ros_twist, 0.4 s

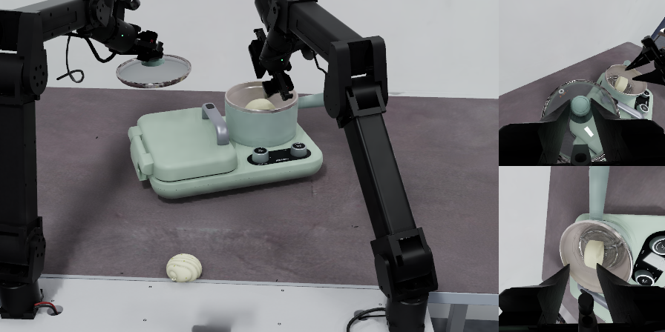R 517 -62 170, 49 23 -84, -76 -35 -54, 48. L 511 168 239, 68 -46 -58, -55 -83 1, 35. Camera -835 -107 752, 87 5 -50, 5 -100 0

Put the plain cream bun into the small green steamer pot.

right_twist: {linear: {x: 0.001, y: -0.001, z: -0.001}, angular: {x: 0.00, y: 0.01, z: 0.00}}
right_gripper: {position: 0.048}
left_twist: {linear: {x: 0.000, y: 0.000, z: 0.000}, angular: {x: 0.00, y: 0.00, z: 0.00}}
left_gripper: {position: 0.000}
